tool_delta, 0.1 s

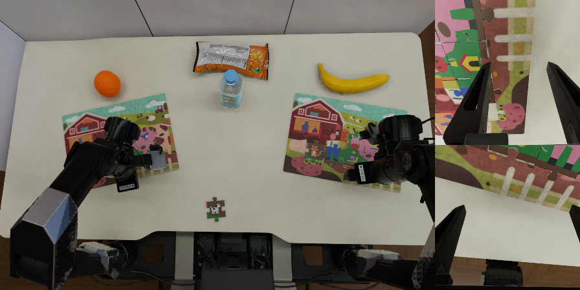R 330 781 72, -1 100 0, 99 1 10, 97. L -266 806 85, -2 100 0, 20 1 -98, 53. Camera 849, -5 98 19, 100 5 0

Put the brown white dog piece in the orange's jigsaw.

R500500500500500500501 L526519499500501503499
